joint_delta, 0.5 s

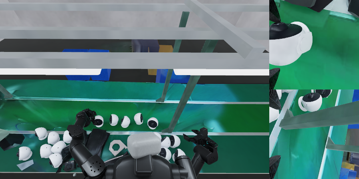R joints 4 -7 -46 -128 31 48 92, 379 -441 221, 75 32 -58, 38 -93 -2, 92. L joints -76 48 -99 -43 -154 -2 51, 591 443 82, 26 -19 -95, 93 30 20, 92. Camera -123 45 1314, 69 -1 -73, -1 -100 1

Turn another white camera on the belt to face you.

L410648516148561186407500
